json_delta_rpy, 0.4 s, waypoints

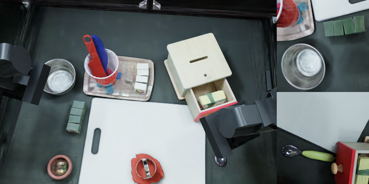R -25 -256 127, 5 24 -97, 89 42 15, 41. L 52 309 135, 13 -30 -94, -95 22 -21, 42. Camera -197 -15 796, 35 2 -94, 6 -100 0

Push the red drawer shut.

{"right": {"position": {"x": -28.1, "y": -7.8, "z": -38.0}, "rotation": {"roll": 2.2, "pitch": -6.3, "yaw": -6.1}, "grip": 0.56}, "left": {"position": {"x": 0.1, "y": -0.1, "z": 0.1}}}
